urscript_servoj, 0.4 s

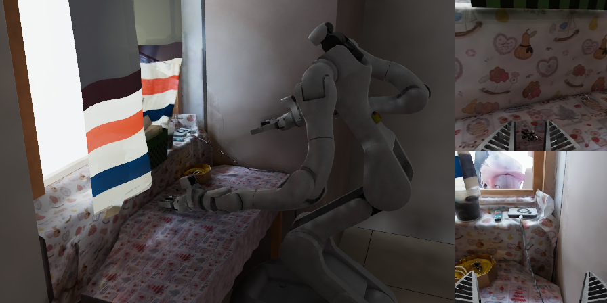R joints -128 4 9 -163 5 -16 5, 334 -275 217, 93 -4 -37, -4 -100 1, 119. L joints 67 31 15 -98 -24 2 -3, 572 168 16, 89 -33 -32, -35 -94 0, 32. Camera -281 1666 847, 34 -87 -34, -93 -36 0
servoj([-2.2394, 0.0769, 0.1491, -2.8431, 0.0896, -0.2799, 0.0924]) # right
rq_move(2) # right
servoj([1.1723, 0.5424, 0.2536, -1.7057, -0.4151, 0.0297, -0.0494]) # left
rq_move(187) # left

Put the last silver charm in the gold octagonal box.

servoj([1.1656, 0.5374, 0.2582, -1.6896, -0.4114, 0.0202, -0.0518]) # left
rq_move(183) # left
